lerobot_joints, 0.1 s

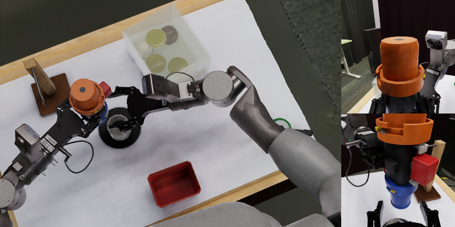R joints 10 21 -27 -77 8 -5 52, 416 21 152, 25 92 -29, 97 -26 0, 69. L joints -13 44 48 -85 -42 -24 -34, 428 57 231, 42 -91 0, -91 -42 0, 48. Camera 97 9 1214, 24 -10 -97, -39 -92 0
{"right_j1.pos": 9.9, "right_j2.pos": 20.8, "right_j3.pos": -26.9, "right_j4.pos": -76.8, "right_j5.pos": 8.2, "right_j6.pos": -4.6, "right_j7.pos": 51.8, "right_grip.pos": 98, "left_j1.pos": -13.5, "left_j2.pos": 44.2, "left_j3.pos": 47.5, "left_j4.pos": -85.2, "left_j5.pos": -42.2, "left_j6.pos": -24.0, "left_j7.pos": -33.8, "left_grip.pos": 68}

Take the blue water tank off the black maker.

{"right_j1.pos": 12.4, "right_j2.pos": 16.8, "right_j3.pos": -29.1, "right_j4.pos": -72.3, "right_j5.pos": 6.2, "right_j6.pos": -5.5, "right_j7.pos": 50.1, "right_grip.pos": 100, "left_j1.pos": -13.5, "left_j2.pos": 44.2, "left_j3.pos": 47.5, "left_j4.pos": -85.2, "left_j5.pos": -42.2, "left_j6.pos": -24.0, "left_j7.pos": -33.8, "left_grip.pos": 48}
